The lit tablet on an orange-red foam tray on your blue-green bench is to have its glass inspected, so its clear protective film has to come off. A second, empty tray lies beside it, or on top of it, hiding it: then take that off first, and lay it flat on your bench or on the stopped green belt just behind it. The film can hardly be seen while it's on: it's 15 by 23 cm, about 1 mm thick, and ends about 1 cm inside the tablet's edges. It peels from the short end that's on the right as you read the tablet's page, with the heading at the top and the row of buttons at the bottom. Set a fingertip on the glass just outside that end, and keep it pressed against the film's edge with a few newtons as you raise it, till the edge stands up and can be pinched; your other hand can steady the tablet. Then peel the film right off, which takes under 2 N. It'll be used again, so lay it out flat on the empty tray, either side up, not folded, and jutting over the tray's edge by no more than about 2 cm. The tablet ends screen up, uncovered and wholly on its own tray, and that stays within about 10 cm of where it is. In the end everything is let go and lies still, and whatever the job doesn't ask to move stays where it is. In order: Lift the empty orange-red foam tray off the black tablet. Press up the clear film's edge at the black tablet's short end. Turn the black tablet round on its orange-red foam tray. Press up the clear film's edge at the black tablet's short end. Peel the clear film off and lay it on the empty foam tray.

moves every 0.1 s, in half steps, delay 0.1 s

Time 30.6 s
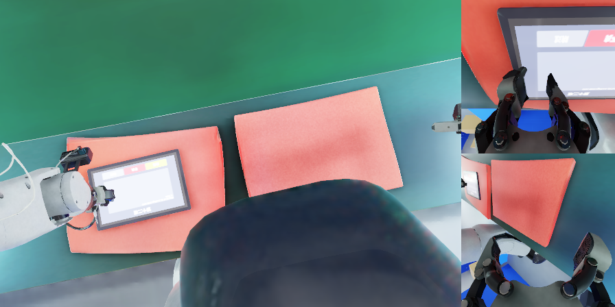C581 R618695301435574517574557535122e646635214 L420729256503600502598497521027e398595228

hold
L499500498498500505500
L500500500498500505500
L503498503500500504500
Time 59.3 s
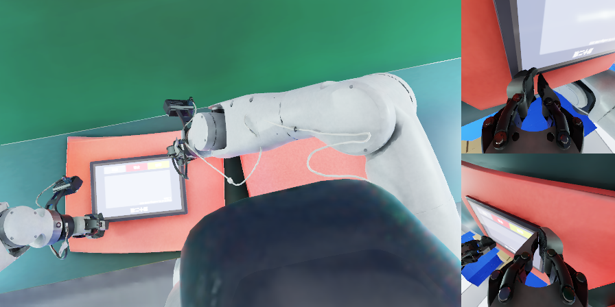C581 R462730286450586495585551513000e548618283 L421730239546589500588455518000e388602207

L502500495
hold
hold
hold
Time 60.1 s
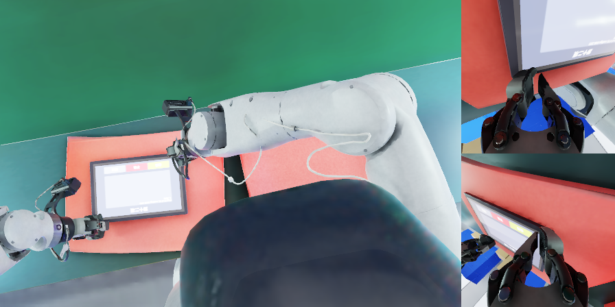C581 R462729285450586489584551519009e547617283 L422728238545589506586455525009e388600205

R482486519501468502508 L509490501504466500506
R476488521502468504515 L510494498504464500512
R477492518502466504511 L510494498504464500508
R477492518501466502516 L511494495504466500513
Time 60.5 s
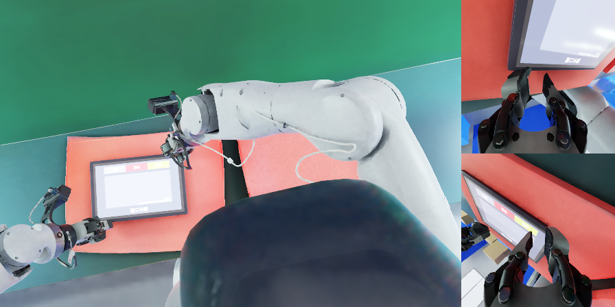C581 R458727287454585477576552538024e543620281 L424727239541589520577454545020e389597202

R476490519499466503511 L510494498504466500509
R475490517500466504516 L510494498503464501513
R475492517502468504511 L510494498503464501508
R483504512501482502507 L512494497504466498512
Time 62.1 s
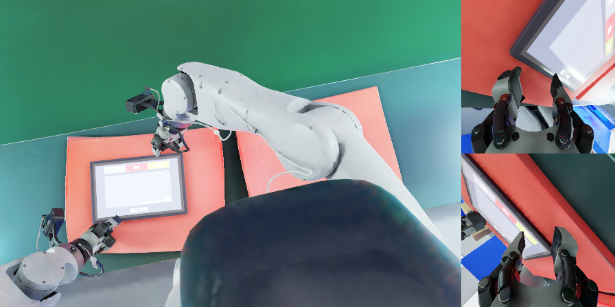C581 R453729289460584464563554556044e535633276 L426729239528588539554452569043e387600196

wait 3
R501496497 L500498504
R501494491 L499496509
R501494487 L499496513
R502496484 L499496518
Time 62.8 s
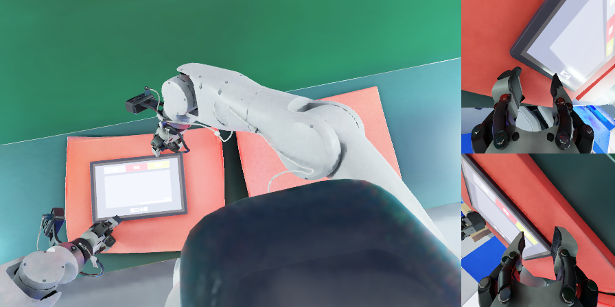C581 R453729288460585465563553557044e536632277 L427729239528588538553452570043e387600196

R506496484 L493496520503504501500
R510496483497502499500 L488496518503506501500
R515498478497504499500 L481498521501508502500
R518500475497506499500 L476500521501508502500
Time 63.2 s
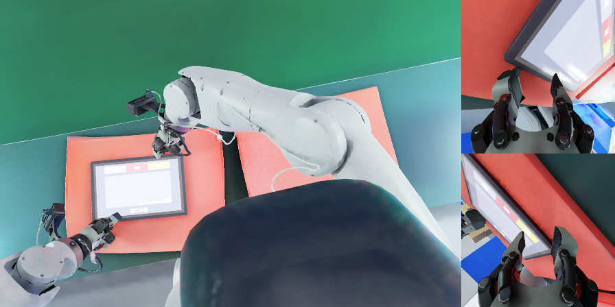C581 R455728287458585467564553556044e538627278 L426729241532588536556452568043e387600196

R524500466495506498500 L470498531503510503500
R526500460495506498500 L462498538506510504500
R528502453495506498500 L457498547507510506500
R500500500500500500500 L500500500500500500500
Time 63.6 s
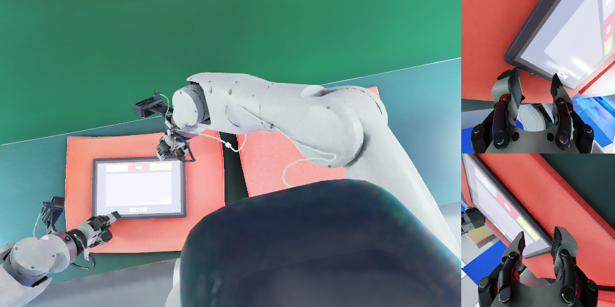C581 R457728285455584471567553552044e541624280 L425729242536588532561452564043e387600197

R500500500500500500500 L500500500500500500500
L488506512
R503498492 L494502507
R501498493
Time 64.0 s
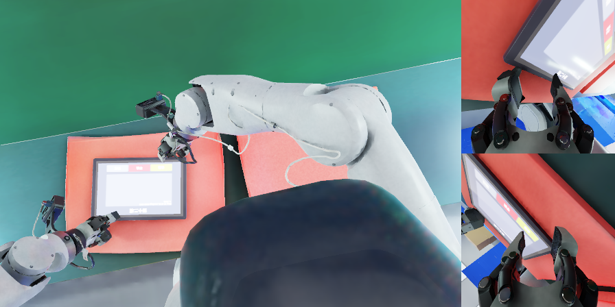C581 R457728286455585471567553552044e541623280 L426729241535588532561452564043e387600197

R501498493
R501498493
R499498494
R499498494
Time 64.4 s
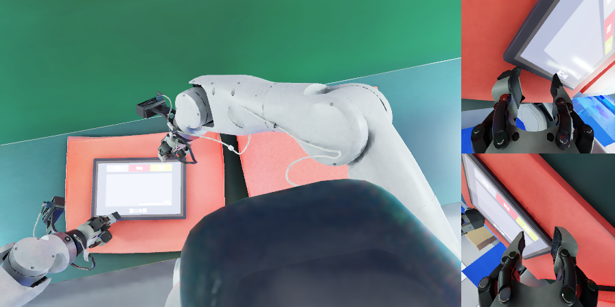C581 R458728285455585471567553552044e542623280 L426729241535588532561452564043e387600197

R500498496
hold
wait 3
R499498507 L499498494
R499494513 L499494487
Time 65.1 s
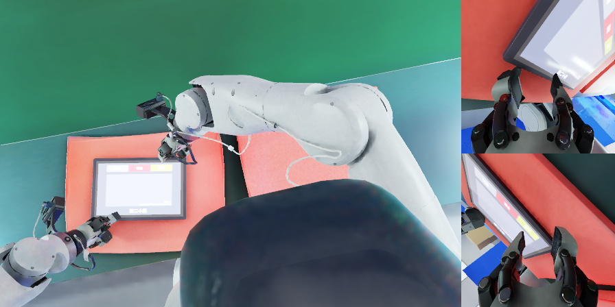C581 R458728285456585470567553552044e542622281 L426728241535588532561452564043e388599197

R502484506502506499500 L494484496500508500500
R507474495503512501500 L490474511501516502500
R513478479503516501500 L480482530502522504500
R518490471504518498500 L478492540502524504500
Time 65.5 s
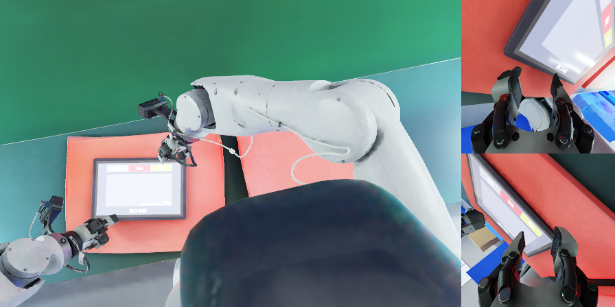C581 R459724283453585474570553547044e544618281 L424725242538588528567453557043e389597199

R521498463503516497500 L476500545503524503500
R518498462502516499500e525484509 L480502544503524501500
R517498464502518499500e528490510 L477502543501524502500
R518498462502518499500 L477502543502524504500
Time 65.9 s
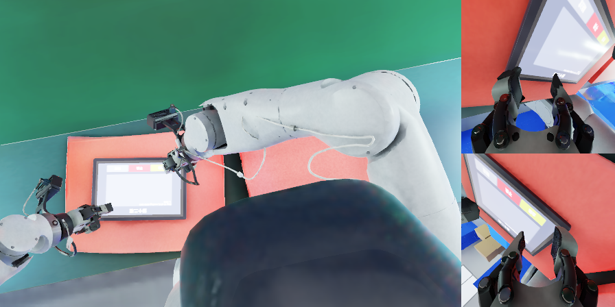C581 R463725275452586481577551539044e548613282 L420725249542588522577453544043e388600200

R518498462502516499500 L480502544503522503500
R518498462502516499500 L481502543503522501500
R517498464502516499500 L479502542501524502500
R518500462502516499500 L476502541501524502500
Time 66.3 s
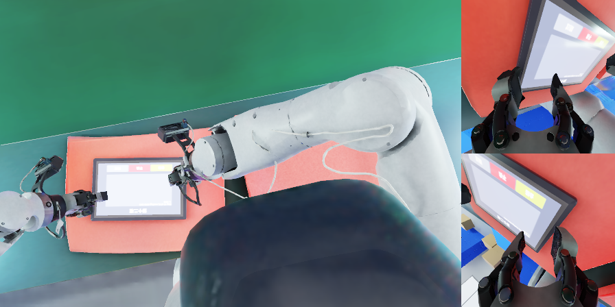C581 R466724267451586488581551530044e551612283 L416725257544589516584454529043e387604205

R518500462504518498500 L478502540501524502500
R518500460504518498500 L478504540502524504500
R510510474500508500500 L486512523499514503500
R505520491 L494522507
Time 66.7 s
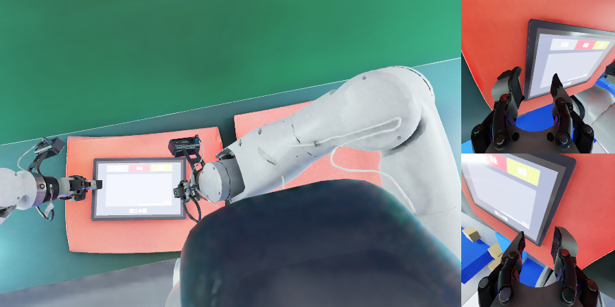C581 R469725260450587494584550522044e551613284 L413726265544589510588455516043e389605213

R499522507e485506496 L501522497
R497518508e480502493 L503516501
R494510507 L508506503
R489504509 L512502502
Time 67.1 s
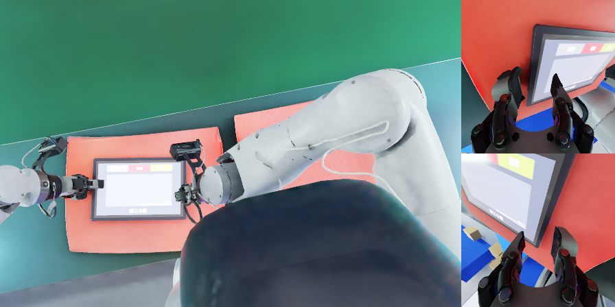C581 R469728260450586494584550522044e550614283 L413729264544589509588455516043e389607217

R486502508 L514500503
R485502504 L518498501
R485500504 L520498502
R485500504 L522498501
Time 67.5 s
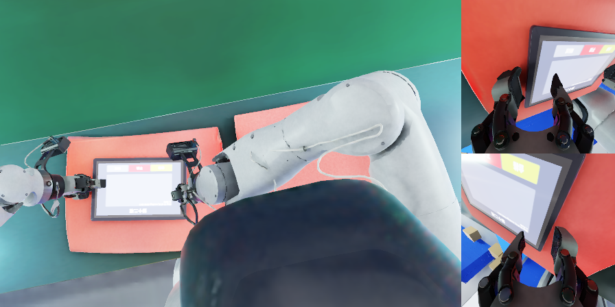C581 R466728260450587494584550522044e548614283 L415729264543590509588456516044e390607217

R487500506 L519498498
R492498506 L517496499
R492496506 L517494499
R492490506 L516490497
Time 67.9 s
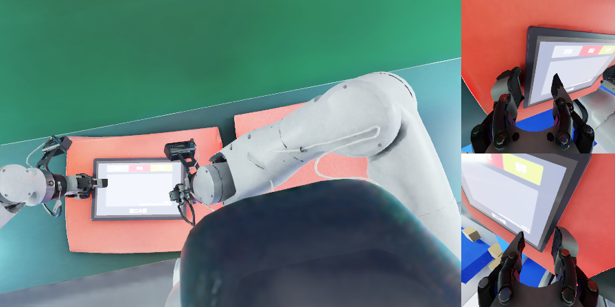C581 R466728260451587494584549522045e547614282 L415729265542590509589457517045e390606217

R492486506 L516486497
R492486506 L515488500
R487488506 L511492504
R487490506 L510494502
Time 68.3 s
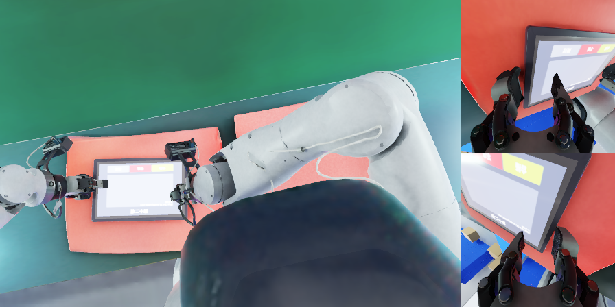C581 R466728260452587494585548522046e547614282 L416728264543590509588456516045e390606217

R487492506 L510494502
R487492506 L510494502
R487492506 L512496502
R487492506 L510496502
R487492506 L510496502
R489492505 L510496502
R489492505 L510496502
R487492506 L510496502
R487492506 L510496502
R489492505 L509496501
R489490494499506503500 L514496512501508497500
R487490486499510503500 L519498520501514497500
R489490474494512502500 L522496532501522497500
R488492468493514503500 L525496533498524496500
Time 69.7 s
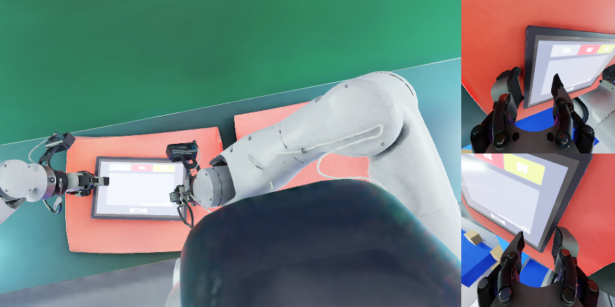C581 R467727258452588496587548515047e547615282 L417728267543590506589456509046e392606221

R485492465493516503500 L529496538499528498500
R485494465493518503500 L532498539499530498500
R484494463493518503500 L536498537498532496500
R482494458491518504500e482510493 L539498535498532496500
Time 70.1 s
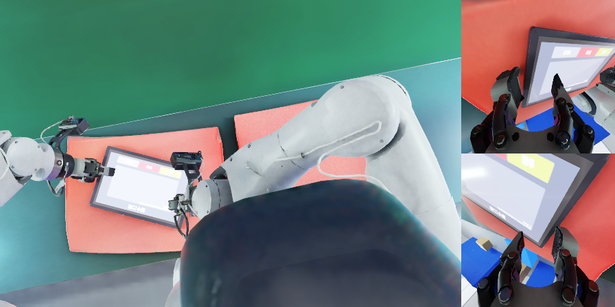C581 R466727252452588498588548502047e546617282 L420728274544590496589456492046e397607232

R478496455488518503500e476510491 L543500534499532498500
R490504463490516498500 L537502536500532500500
R487502469491516499500 L538500532498532501500
R486502471492518501500 L537500530498530501500
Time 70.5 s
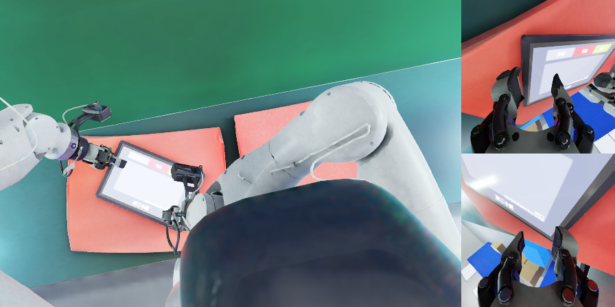C581 R461726244450586498586550485046e542620281 L429727281542589483584455470045e404610242

R484504474494516501500e477508488 L537500525500526500500
R486504478493514499500e474502485 L534502523500524500500
R492504491497506499500 L522502515500514500500
R492504497498506501500 L521502513500512500500
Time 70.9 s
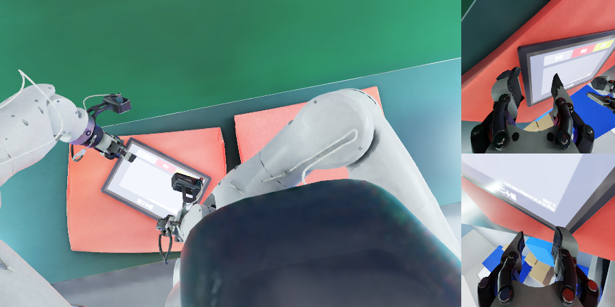C581 R459726240449586498584549476046e540622279 L434727284539589478580455459045e410611248

R491504495497508499500 L519500509500512500500e527500521
R493504494497508499500e485496491 L519500509500512500500e526498519
R497506499e485492491 L509502505
R504514505 L502506504
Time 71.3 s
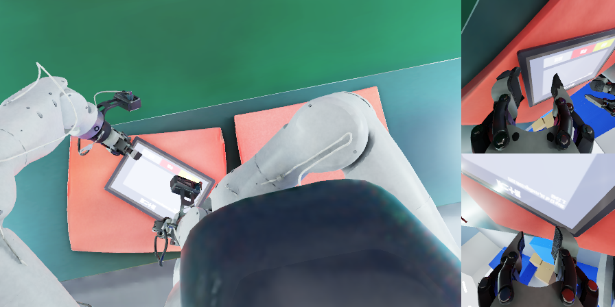C581 R457726238449586499582549472046e538622278 L436727285537589475577455454045e413612251

R506516504 L498506505
R506512499 L496506506
R509510496 L493504509
R513508494 L490504511
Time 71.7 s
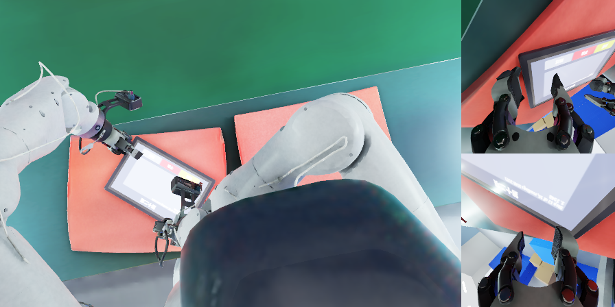C581 R457727238448586499582549471046e537622278 L436728286538589475576455454045e414613251

R512508493 L492502512
R509508496 L494502507
R507506501e494494496 L497502503
R506506504e494492496 L496502502
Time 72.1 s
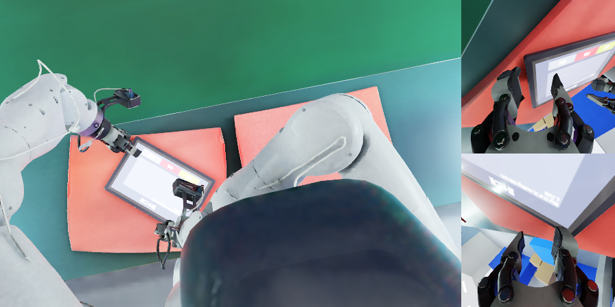C581 R458727237448586499582549471046e537622277 L436729287538589475576455454045e414614252

R506506504 L497500503
R506506504 L497500503
R506506504
R504504505
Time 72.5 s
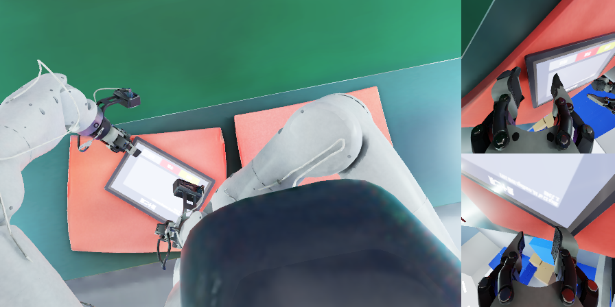C581 R459728237449586499582549472044e536621277 L435729287537589475577455454045e414614252

R503504503
R503504503
R503504503
R503502503
R503502503
R503502503
R503502503
R503502503
R503502503
R503502503
R499492498 L494490502
R497484493 L490480507
R496472502504486498500 L495470498502484499500
R494464511504474498500 L499468487503468501500
R494472531504472500500 L505480472500464500500
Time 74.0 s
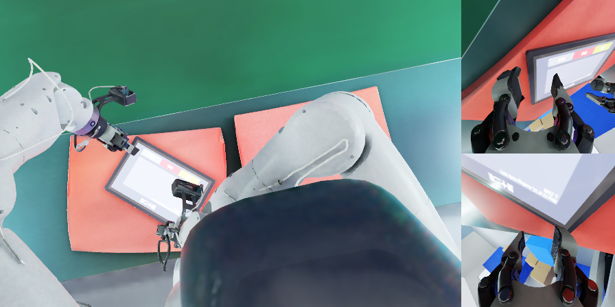C581 R460725237452588496586547481044e537618277 L435725287539590479582456463045e411610249

R495486539505472502500 L510490467500464500500
R497496545506472499500 L508498464500464500500
R500498546506472498500e520494511 L508498464500464500500
R497496545504472500500e521500513 L508498464500462500500
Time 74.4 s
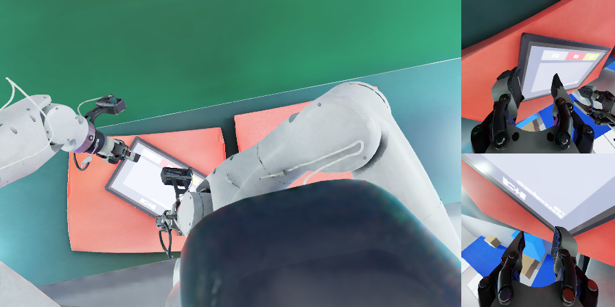C581 R460724245455589489589546502044e539613278 L436724280542590490589457485045e405604241

R497496543503474501500 L511498465500462500500
R500498539504472498500 L511498465501464502500
R499496544506472498500 L511498465503464501500
R498498542506470499500e506502504 L511496465502464499500
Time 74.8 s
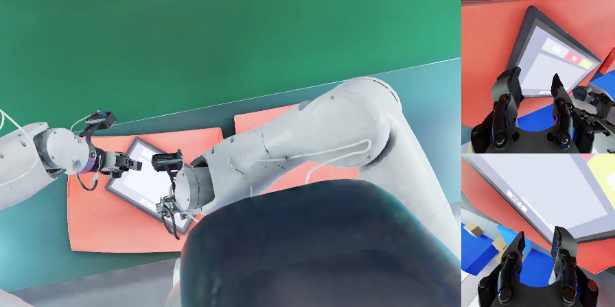C581 R461724252459589482587544521044e541612279 L438724274541591502591459509045e399601233

R498498542506470499500e507508506 L510498463500462500500
R497498538504474498500 L511498465500462500500
R498498540506472498500 L513498464500464500500
R500498539506470499500 L514498466502464499500
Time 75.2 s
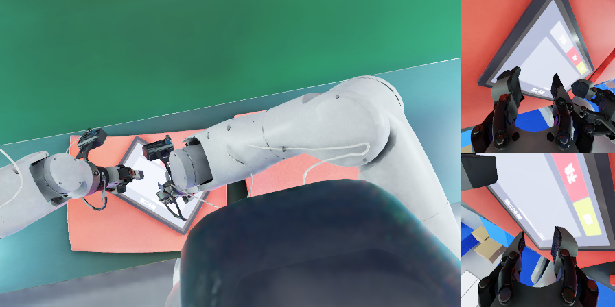C581 R462725260465591477581541541044e541612279 L440725267538592513586460533045e394600224

R498498540506470499500e498512501 L514498466502462499500
R500498539506470498500e499518503 L513500464500462500500
R495498535502472499500 L511500465500464500500
R496498537503472501500 L513498464500464500500
